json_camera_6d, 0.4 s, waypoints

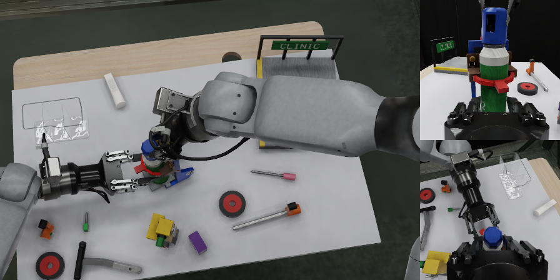R -116 16 1143, -49 24 84, 13 -93 35, 33. L -118 61 1265, 94 -11 31, 22 91 -34, 44. Camera 1270, 0 -35 -94
{"right": {"position": [-0.116, 0.016, 1.143], "rotation": [-0.861, -0.280, -0.424, 0.130, -0.928, 0.348], "gripper": 0.033}, "left": {"position": [-0.118, 0.061, 1.265], "rotation": [0.247, -0.393, -0.886, 0.223, 0.912, -0.343], "gripper": 0.044}}

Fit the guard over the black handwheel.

{"right": {"position": [-0.116, 0.017, 1.142], "rotation": [-0.799, -0.492, -0.347, 0.392, -0.863, 0.320], "gripper": 0.000}, "left": {"position": [-0.118, 0.060, 1.264], "rotation": [0.245, -0.390, -0.888, 0.229, 0.913, -0.338], "gripper": 0.040}}
